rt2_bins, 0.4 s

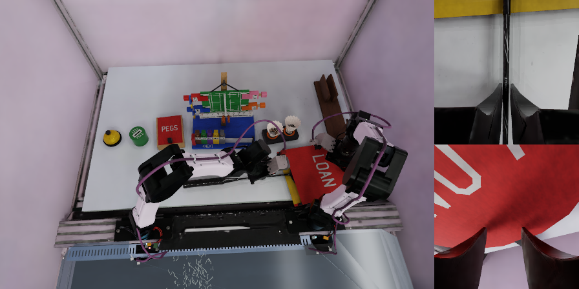R 204 -457 31, 0 -1 -100, 87 -49 1, 40. L 173 -140 31, 6 -66 -74, -100 -7 -1, 7. Camera -184 38 978, 47 -1 -88, -4 -100 -2

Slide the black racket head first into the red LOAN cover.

0 129 127 128 128 128 128 137 128 128 129 127 128 128 255
